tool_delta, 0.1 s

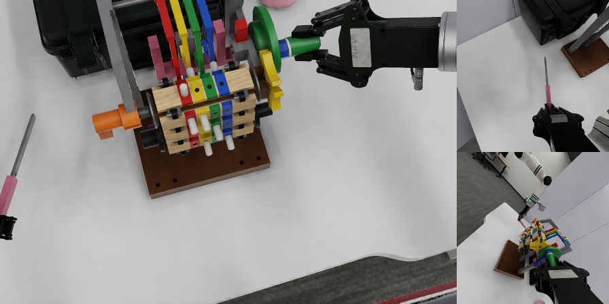R 84 574 328, -91 37 21, -17 -77 62, 20. L -282 733 170, 4 98 17, 98 0 -19, 10. Camera 822, 0 94 34, 100 0 0

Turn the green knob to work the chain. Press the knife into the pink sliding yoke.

R500500500500500500487 L509500489499500507490
